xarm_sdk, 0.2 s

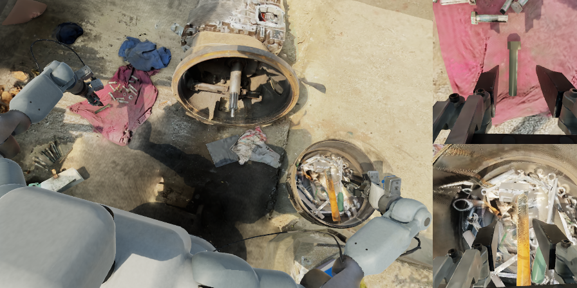R 398 -644 236, 36 30 -88, 36 -92 -16, 37. L 491 467 97, 7 -11 -99, -64 -77 4, 38. Camera 138 -189 1389, 23 6 -97, 27 -96 0
right.set_servo_cartesian([398.4, -643.8, 235.6, -169.5, -26.1, 16.8])
right.set_gripper_position(309)
left.set_servo_cartesian([490.7, 466.9, 97.2, 177.9, -7.3, -39.5])
left.set_gripper_position(317)

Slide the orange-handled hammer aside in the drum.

right.set_servo_cartesian([403.2, -639.2, 206.9, -173.5, -21.4, 17.8])
right.set_gripper_position(318)
left.set_servo_cartesian([490.9, 466.8, 97.3, 177.9, -7.4, -39.4])
left.set_gripper_position(316)
